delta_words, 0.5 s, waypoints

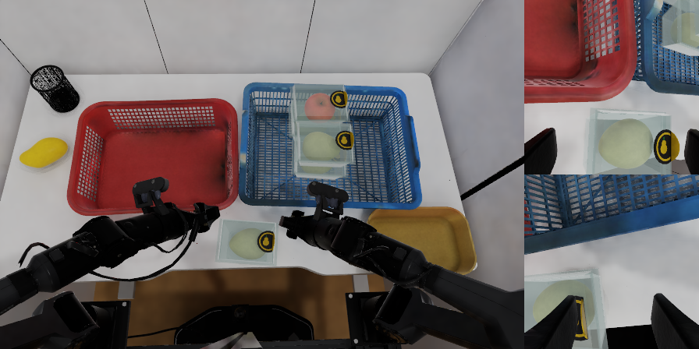R 109 755 201, -23 90 37, 94 31 -17, 49. L -110 729 214, 51 75 42, 83 -55 -2, 84. Camera 902, 3 92 39, 100 -3 0

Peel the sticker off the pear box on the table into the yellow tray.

R left 35 down 15 near 18 tipnear 2 ccw 5 close 3 L right 33 down 12 near 15 tipnear 3 cw 3 tipright 2 close 1
